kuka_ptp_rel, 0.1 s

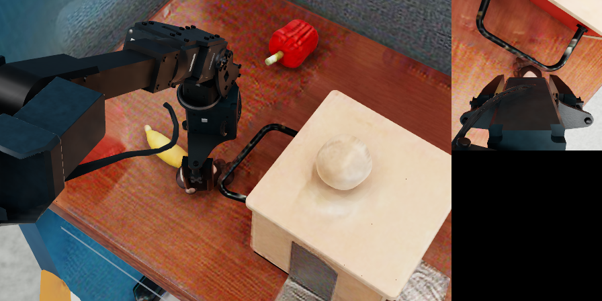R joints 16 14 26 2 49 70, 289 87 51, 1 0 -100, -81 -58 -1, 55. Camera 4 -192 638, 43 37 -82, 66 -75 0

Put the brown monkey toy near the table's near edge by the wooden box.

PTP_REL {A1 -0.05, A2 0.50, A3 -0.12, A4 0.01, A5 -0.44, A6 -0.07}
GRIP(56.0)
